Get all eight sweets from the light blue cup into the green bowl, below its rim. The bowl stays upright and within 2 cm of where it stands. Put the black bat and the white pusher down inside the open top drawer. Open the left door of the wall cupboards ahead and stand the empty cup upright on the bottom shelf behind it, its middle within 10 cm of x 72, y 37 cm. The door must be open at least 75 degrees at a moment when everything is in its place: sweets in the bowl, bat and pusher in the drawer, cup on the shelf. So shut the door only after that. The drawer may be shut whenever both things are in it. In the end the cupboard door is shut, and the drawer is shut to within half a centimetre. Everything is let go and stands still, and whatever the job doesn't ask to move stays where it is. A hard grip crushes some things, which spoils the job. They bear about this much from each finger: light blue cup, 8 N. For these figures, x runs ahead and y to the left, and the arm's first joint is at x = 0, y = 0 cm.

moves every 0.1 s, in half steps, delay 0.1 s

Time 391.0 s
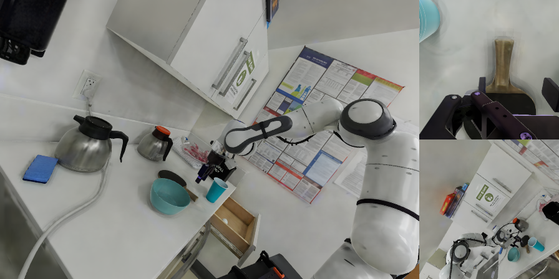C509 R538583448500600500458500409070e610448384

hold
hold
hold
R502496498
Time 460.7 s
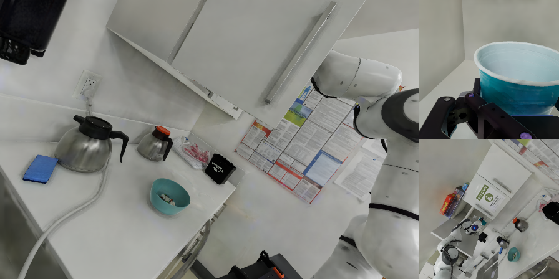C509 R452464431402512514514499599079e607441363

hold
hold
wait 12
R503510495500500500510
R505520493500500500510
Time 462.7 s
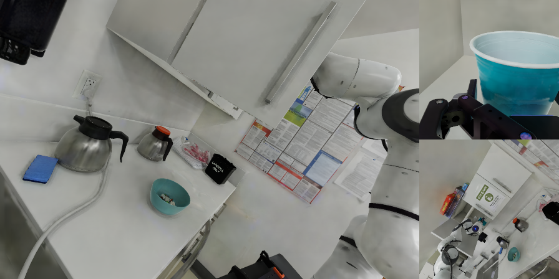C509 R454468431402513515515500599089e608441363

R588496479505494495500
R599490475510492490500
R604492470511488484500
R610496467511486480500
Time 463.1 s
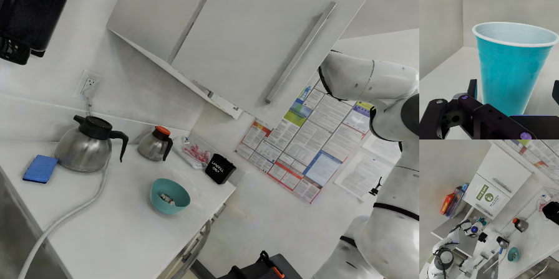C509 R464467430402516515514494599089e616437359

R590498470505488485500
R591504464505490485500
R594510459507488483500
R602514456508488478500
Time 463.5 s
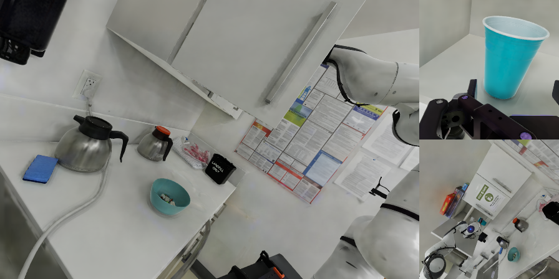C509 R476466427404523513510486599089e626434352

R587510463505490483500
R590512458505490483460
R593514451507490481460
R601518448506488479460
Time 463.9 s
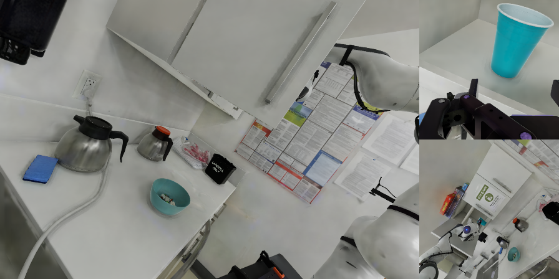C509 R488467423406531511505479598081e635432345

R584514455503490483460
R587514454505490483460
R591516454507490481460
R601518450506490479460
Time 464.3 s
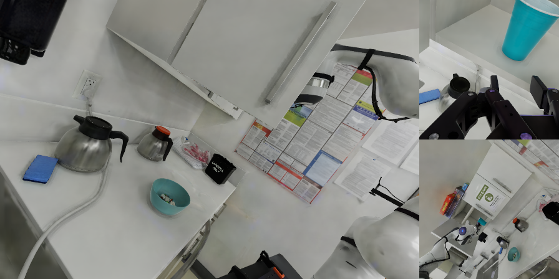C509 R498468418409539510499473596039e644432338

R584514457503492483466
R588514456505492483477
R591516454507492481487
R599518450508492476500
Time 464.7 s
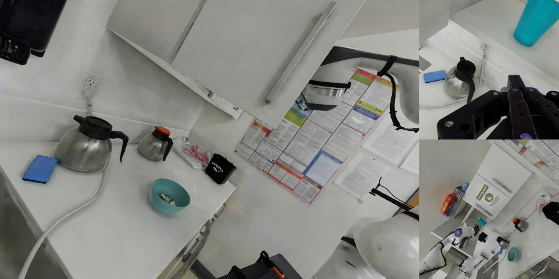C509 R509469412412546509492467594001e653434330

R584514457505494481500
R585514455505494481500
R589516454507494481500
R599518452508494478500
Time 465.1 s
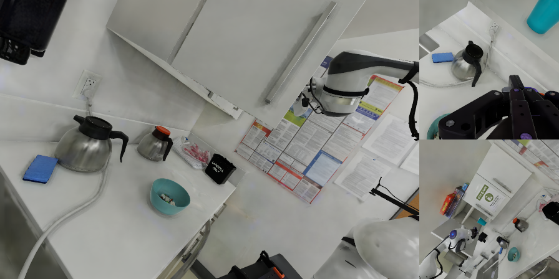C509 R520471407416554508485463592000e660438321

R582514459505496481500
R586514459507496481500
R590514456508496478500
R598516455510494478500
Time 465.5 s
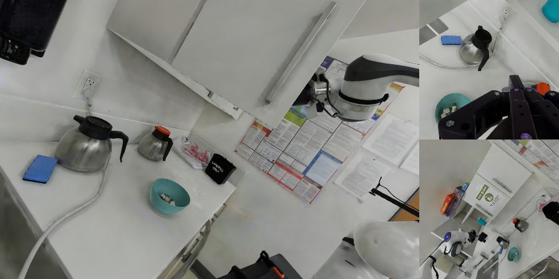C509 R531472402421561509478459588000e666444312

R583512461507496483500
R584512457507498481500
R587516452508496478500
R594516447512496476500
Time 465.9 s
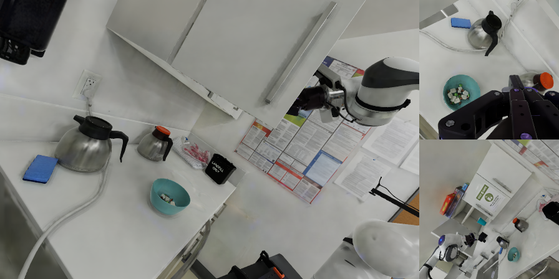C509 R542474396427567510471455585000e671450304

R578512456509498482500
R574512447513498481500
R570514435514498477500
R570516427518496475500
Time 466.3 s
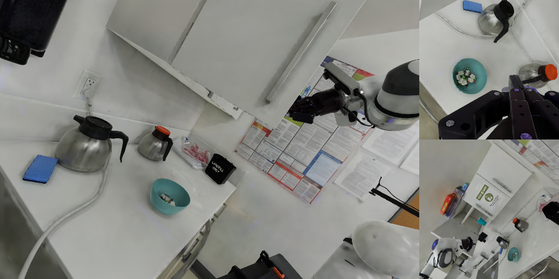C509 R551475389433573513463452580000e675459296

R559516417522498474500
R550514412524498475500
R541514412526500475500
R527514408526500477500
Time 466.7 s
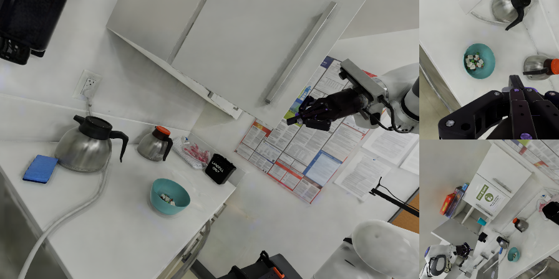C509 R557477377443579520454449572000e679469289

R514512406525500479500
R506510404525498479500
R506504428518498485500
R501500427518498485500
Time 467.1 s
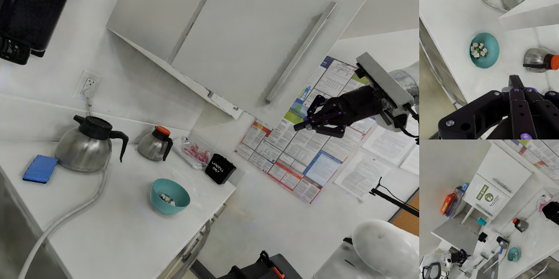C509 R558481363451581531447444564000e681479283

R496496421518498485500
R490498408521498482500
R493494422516500485500
R492492420518500485500e507504503
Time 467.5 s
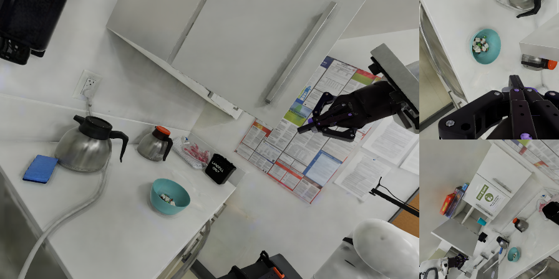C509 R555482353456581539441441556000e681484282

R492492418518500485500e505498503
R488494407521498482500
R490492420516498487500
R474492429514498487500
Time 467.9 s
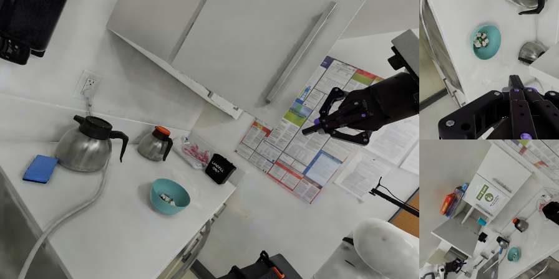C509 R552484341462579548436440548000e681486280

R457494438512500488500
R445494441510500488500
R449492454506502489500
R449488474503502491500
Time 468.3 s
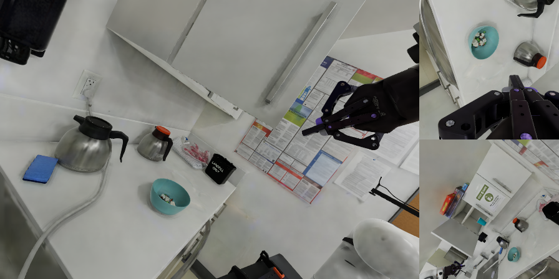C509 R547486332464576554433439542000e678486279

R452486490499502494500
R453484496
R455484496
R457482495
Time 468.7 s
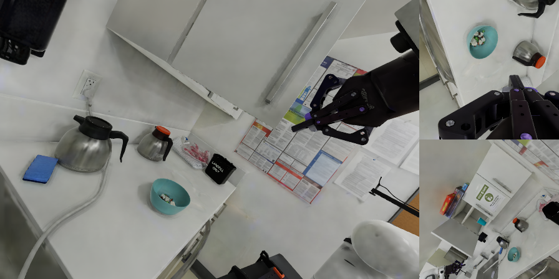C509 R541487332468576556431440541000e672483277

R460482493
R464482492
R466482490
R466482492
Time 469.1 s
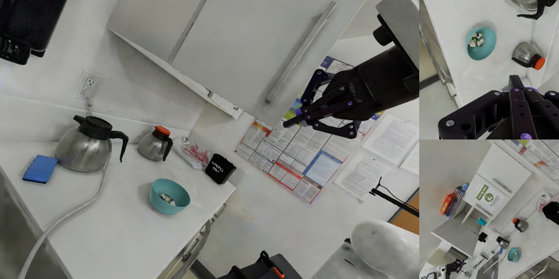C509 R537487332469576556431441541000e668480276

R468482491
R472482491
R478482490494500503500
R481482487494500503500
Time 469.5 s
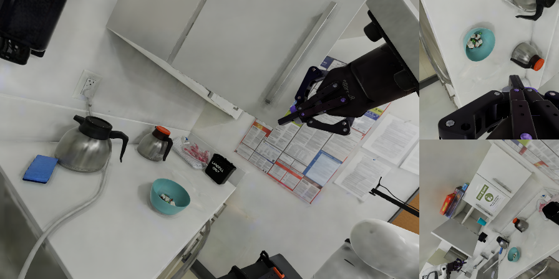C509 R534487333469576556430441541000e666479276

R483482487495500505500
R485482486495498505500
R486482488
R488484490
